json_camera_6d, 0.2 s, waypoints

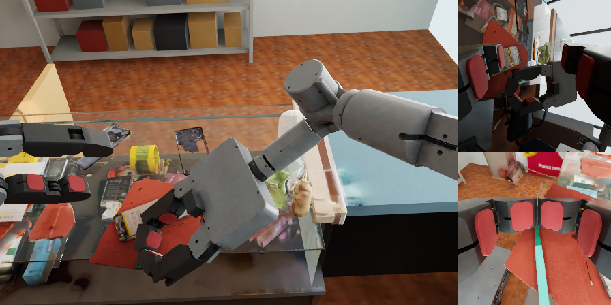R -171 206 748, -76 60 25, -29 -67 69, 1. L -253 27 715, 77 5 64, 52 -63 -58, 106. Camera 676, -3 -71 -71
{"right": {"position": [-0.171, 0.206, 0.748], "rotation": [-0.577, -0.449, -0.682, -0.293, -0.666, 0.686], "gripper": 0.001}, "left": {"position": [-0.253, 0.027, 0.715], "rotation": [-0.374, -0.777, 0.507, 0.524, -0.628, -0.575], "gripper": 0.106}}

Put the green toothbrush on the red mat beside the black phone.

{"right": {"position": [-0.172, 0.198, 0.739], "rotation": [-0.577, -0.451, -0.681, -0.295, -0.663, 0.688], "gripper": 0.000}, "left": {"position": [-0.252, 0.026, 0.715], "rotation": [-0.378, -0.777, 0.503, 0.521, -0.628, -0.579], "gripper": 0.106}}
